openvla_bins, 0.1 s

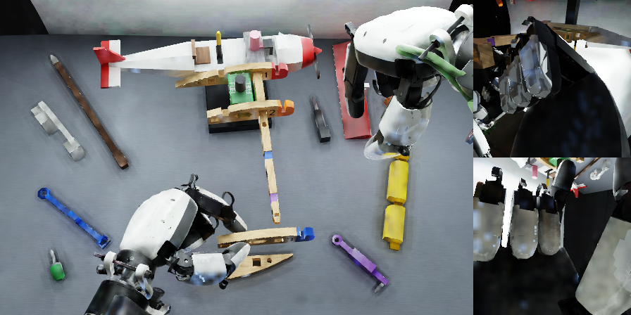R 143 -34 574, -58 59 56, 20 78 -60, 41, tips 38 105 70, 40 41 77, 25 72 4, 40 72 -9, 54 69 -26. L 8 104 661, 99 -9 5, -10 -89 43, 10, tips 31 -86 66, 31 -52 66, 17 -69 6, 31 -69 -8, 46 -70 -20. Camera 745, 0 -44 -90

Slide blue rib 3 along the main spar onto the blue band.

128 128 128 128 128 128 121 128 128 128 128 128 128 128 128 128 128 128 128 128 128 128 128 129 128 127 128 128 0 128 128 128 128 128 128 128 128 128 128 128 128 128 128 128
